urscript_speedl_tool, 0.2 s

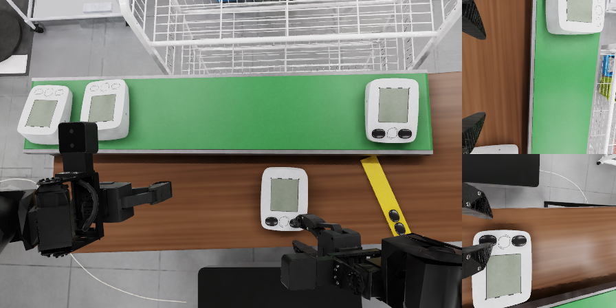R 36 824 -7, -45 86 24, 5 -25 97, 35. L -248 727 87, 17 94 31, 98 -17 -3, 98. Camera 905, -12 98 19, 99 12 0

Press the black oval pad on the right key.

speedl(in_tool([-0.016, -0.005, 0.013, 0.00, 0.00, 0.00]), a=5) # right
rq_move(161) # right
speedl(in_tool([0.000, 0.000, 0.000, 0.00, 0.00, 0.00]), a=5) # left
rq_move(0) # left
